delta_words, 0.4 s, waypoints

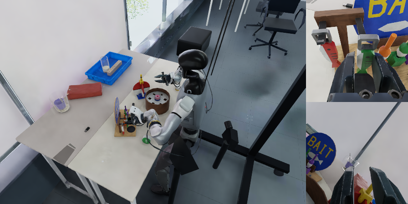R 26 782 1004, -86 -31 -40, -15 -59 79, 18. L -148 877 728, -87 47 13, 14 -1 99, 18. Camera 966, 1 70 71, 100 -1 0

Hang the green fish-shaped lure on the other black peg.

R right 0 tipaway 0 close 1 L left 11 down 3 near 1 tipright 1 close 18
